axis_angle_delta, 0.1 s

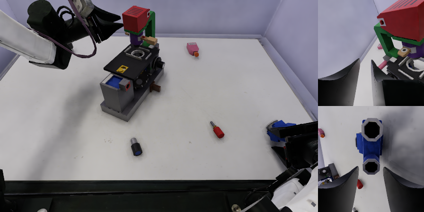R 164 -371 45, 76 -18 -62, -64 -27 -72, 52. L 499 81 210, 38 -90 21, -77 -44 -46, 23. Camera -85 -25 483, 64 -4 -76, -3 -100 3

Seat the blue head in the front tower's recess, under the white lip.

right position: 0.8 -1.3 -0.3; rotation: -0.66 -0.06 -0.75 3.2; gripper: 5.1
left rotation: -0.72 0.70 0.01 0.1; gripper: 2.4
